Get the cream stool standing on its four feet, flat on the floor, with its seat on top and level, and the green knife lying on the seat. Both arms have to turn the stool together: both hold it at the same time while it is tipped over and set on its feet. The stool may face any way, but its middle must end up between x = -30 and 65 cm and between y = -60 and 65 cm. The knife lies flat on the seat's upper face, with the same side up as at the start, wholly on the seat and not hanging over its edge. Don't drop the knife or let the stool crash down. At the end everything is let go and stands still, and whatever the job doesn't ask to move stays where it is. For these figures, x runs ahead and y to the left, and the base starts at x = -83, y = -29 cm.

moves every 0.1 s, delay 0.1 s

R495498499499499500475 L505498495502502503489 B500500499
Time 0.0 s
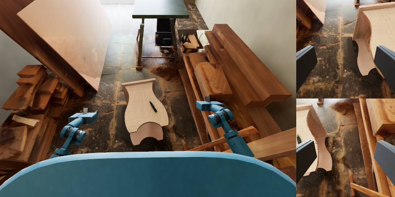C553 R597694386499569572600502500072e607651257 L396701370499567574600499503072e393654236 E500554

R487494499499498500475 L508494494504503506489
R478489497498497499486e512496507 L517493484507507511495
R470486494496495499500e516494511 L526490477510510515500
R462481492496493498500 L532490469512512519500
R457478491495493498500 L536489465513513521500
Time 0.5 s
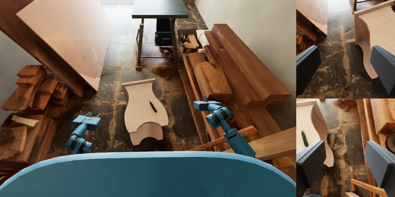C553 R589690383497573568600501504048e610650259 L405697362496556583598520491063e403653223 E500554

R450476491495492499500e500493524 L539490461513513522500
R450475491495492499500e503490528 L538490461513513522500e575472454
R455476490495492497500 L537491461511515521500e570477461
R471484495497495499500 L522497476506508513500
R469486495497495500500e495512532 L518496479507508510500
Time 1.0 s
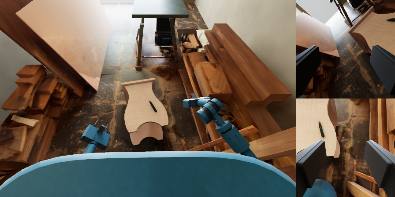C554 R566680373490579560598499518048e608650267 L426693337501535594577559477063e434646194 E500554

R478490496498496499500e502512530 L515495486507508509500
R494496502 L504501496504498502500
R479491496498497499500 L515495486507506510500
R478491495498497500500 L516494486507507510500
R488495500e500511524 L504502494504498502500
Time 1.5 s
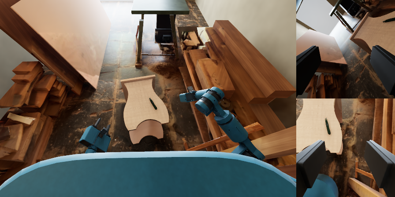C554 R558655372489582557598498521048e604637281 L434669333508526596562574474063e435632187 E500554

R478491496497496499500e492504533 L517495485508506509500
R480489496498496498500 L517495486509505510500
R472486495498495499500 L520496480510504512500
R459482490495493498500 L536490469514510519500
R451476489495492498500e471472526 L543487459516513523500e493476471
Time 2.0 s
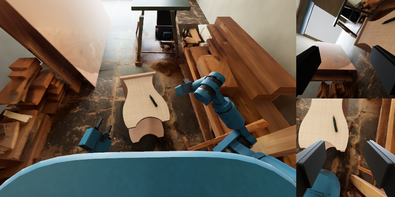C554 R546642369486585551596499528048e596630295 L443658325514515598545587480063e436629177 E500554

R453475489495492498500e474467522 L545485455517515525500e485474473
R462477490496493498500 L536489463512513520500
R467481491497494499500 L530491471510511517500
R477486494498496499500 L520494481508508512500
R484490496498497499500e497483513 L513496488505505508500
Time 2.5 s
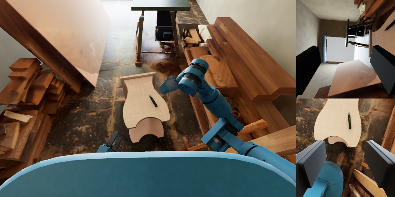C554 R530632365482589542592500539048e587619306 L467652308532501595506600497063e437620167 E500554

R492495498e503488511 L506497495502502504500
R499497501 Le491503500
R499498499 L499499501e491504501
R499498499 L499498501
R499498499 L499499502
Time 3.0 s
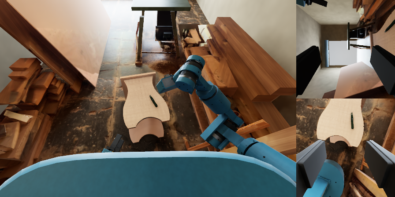C554 R527630364482590540591500541048e586616309 L470652305535501594500600499063e434620165 E500554

R499498499 L499499502
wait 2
B505500501
B510500501
B515500502
B518500502
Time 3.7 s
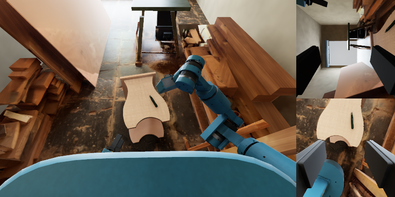C554 R527630365482590540591500541048e586616310 L470652305536501593500600499062e434620166 E500554

B520500502
B520500502
B520500503
B520500503
B519499503
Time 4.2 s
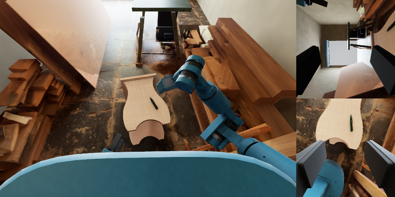C554 R523635363483590540592500539048e582620307 L465656305537501593500600499062e427625166 E500554

B519499503
B519499502
B519499502
B520499502
B520499503
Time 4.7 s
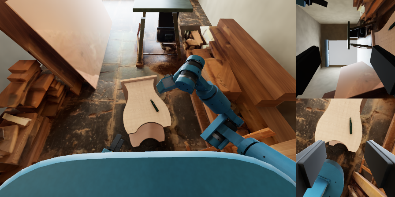C554 R523636365483590540592500539048e581621309 L465657306537501593500600499062e426626167 E500554

B520499503
B520499503
B519499503
B519499503
B519499502
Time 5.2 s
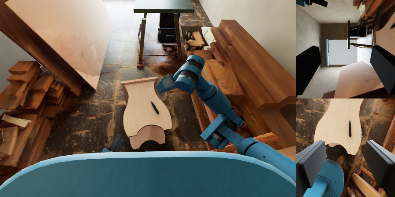C554 R523634362482590540591500541048e582619307 L466655303536501593500600499062e429624164 E500554

B519499502
B519499502
B520499503
B520499503
B520499503
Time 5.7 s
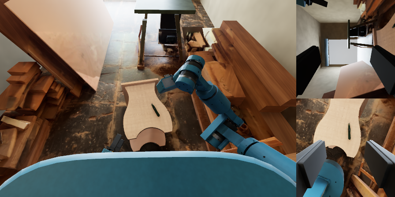C554 R524631366483590540591500540048e583616310 L467652306536501593500600499062e430620167 E500554

B520499503
B519500503
B519500503
B519500503
B519500502
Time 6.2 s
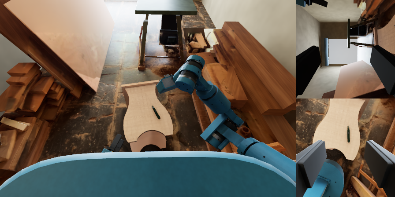C554 R518635362483590540591500540048e577620307 L461656303536501593500600499062e424625164 E500554

B520500502
B520500502
B520500503
B520500503
B519500503
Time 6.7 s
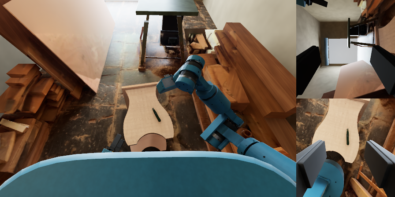C554 R522635362483590540591500540048e581620306 L465656302536501593500600499062e428624163 E500554

B519500503
B519500502
B519500502
B520501503
B520501503
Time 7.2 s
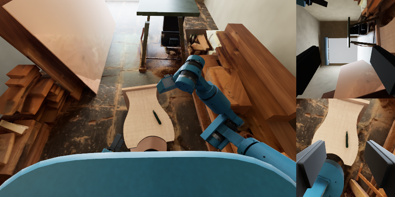C554 R523639362483590540592500540048e582624306 L466660303537501593500600499062e428629163 E500554

B520501503
B520500503
B519500502
B514500502
B509501501
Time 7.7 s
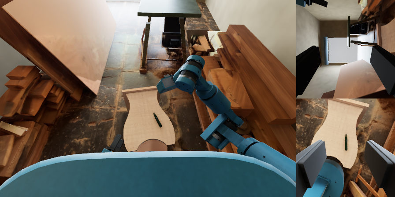C554 R523635365483590540592500540048e582620309 L466656306536501593500600499062e429625167 E500554

hold
hold
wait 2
R500506500e500507500 L500506500e499507501
R500514500e500514500 L500513500e499514500
R500518500e500518500 L500518500e500518501
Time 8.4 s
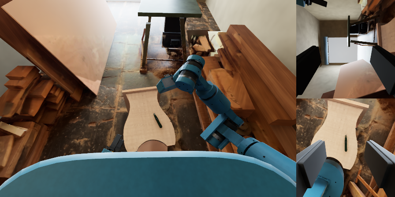C554 R523635365483590540592500540048e582620309 L466656306536501593500600499062e429625166 E500554

R500518500e500518500 L500518500e500518501
R500518500e500518500 L500518500e500518501
R500518500e500518500 L500518500e500518501
R500518500e500518500 L500518500e500518501
R500518500e500518500 L500518500e500518500
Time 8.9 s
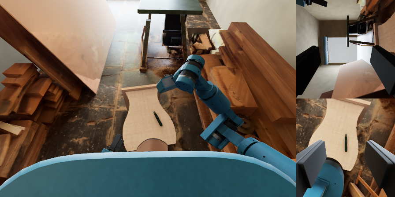C553 R518632364483590540592500540048e576617308 L460653305537501593500600499062e422622166 E500554

R500517500e500518500 L500518500e500518500
R500517500e500518500 L500518500e500518500
R500518500e500518500 L500518500e500518500
R501518500e500518500 L500518500e500518500
R501518500e500518500 L500518500e500518500
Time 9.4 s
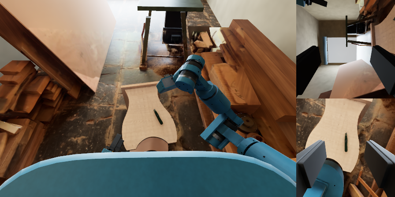C554 R522637362483590540591499540048e580622307 L464658303536501593500600499062e427627164 E500554

R500518500e500518500 L500518500e500518500
R500518500e500518500 L500517500e500518500
R500518500e500518500 L500517500e500518500
R500518500e500518500 L501518500e500518501
R500518500e500517500 L500518500e500518501
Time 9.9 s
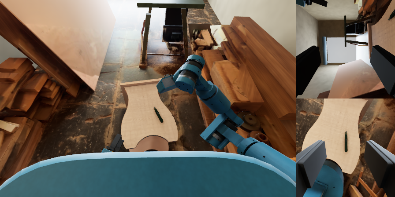C554 R522633361483590540592499540048e580618305 L464654303537501593500600499062e425623163 E500554

R500518500e500518500 L500518500e500518500
R500518500e500518500 L500518500e500518500
R500518500e500518500 L500518500e500518500
R500518500e500518500 L500518500e500518500
R500518500e500518500 L500518500e500518500
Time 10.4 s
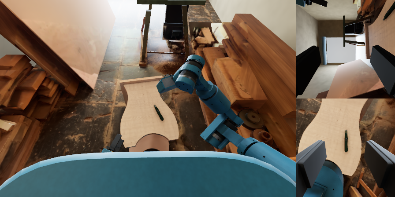C554 R520636362483590540591499541048e579622307 L463658303536501593500600499062e426626163 E500554

R500518500e500517500 L500518500e500518500
R500518500e500517500 L500518500e500518500
R500517500e500518500 L500518500e501518500
R500517500e499518500 L500518500e500518500
R500518500e500518500 L500518500e500518500
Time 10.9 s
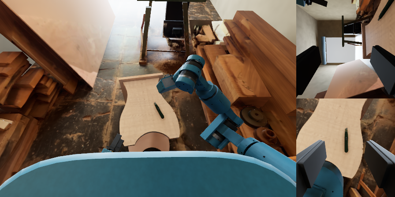C554 R523638362483590540592499540048e581624306 L465660303536501593500600499062e428629163 E500554

R500518500e500518500 L500518500e500518500
R500518500e500518500 L500518500e500518500
R500518500e500517500 L500517500e500518500
R500518500e500517500 L500517500e500518500
R499518500e500517500 L500518500e500518500
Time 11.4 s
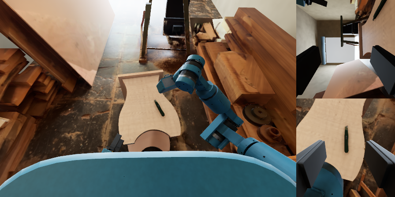C554 R523633362483590540591499541048e581618307 L465654303536501593500600499062e428623163 E500554

R500518500e500518500 L500518500e500518500
R500518500e500518500 L500518500e500518500
R500518500e500518500 L500518500e500518500
R500518500e500518500 L500518500e500518500
R500518500e500518500 L500518499e500518500
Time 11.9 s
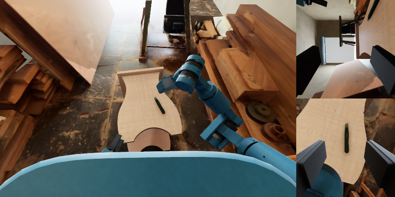C554 R524634363483590540591499540048e582619308 L466655304536501593500600499062e429624165 E500554

R500518500e500518500 L499518499e500518500
R500511500e500511500 L500512500e500512501
R500506500e500505500 L500506500e501506501
R500503500e500503500 L500503500e501503501
R500503500e499503500 L500503500e500504501
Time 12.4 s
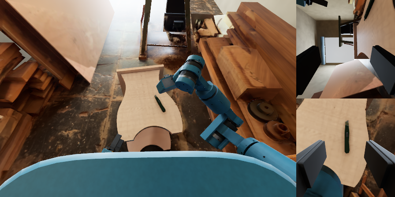C554 R524635361483590540592499540048e583621305 L467656302537500593500600500062e428625163 E500554

R500503500e499504501 L500503500e500505500
R500503500e500504501 L500503500e501505500
R500503500e499504502 L500503500e501506500
R500503500e499504503 L500503500e501506499
R500503501e500504501 L500504500e501505500
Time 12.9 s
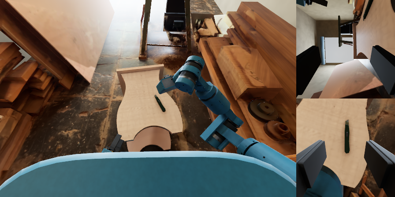C554 R525637363483590540591499541048e584621307 L468657304536500593500600500062e431626165 E500554

R500502500e500503500 L500503500e501504501
R500503500e500503501 L500503500e501504500
R500503500e500504501 L500502500e501505500
R500503500e499504502 L500503500e501505499
R500503500e499504502 L500503500e501506499
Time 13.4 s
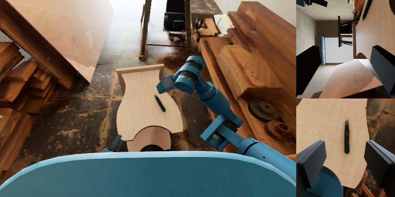C554 R525636363483590540591499541048e584621307 L468658304536500593500600500062e431626165 E500554

R500503500e499505503 L500503500e501507499
R500502500e500503501 L500502500e500504500
Re500501501 Le501502500
Re500501501 Le501502500
Re500501501 Le500502500
Re499501500 Le500502500
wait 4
R500506501 L500508500
R499512502 L500515499
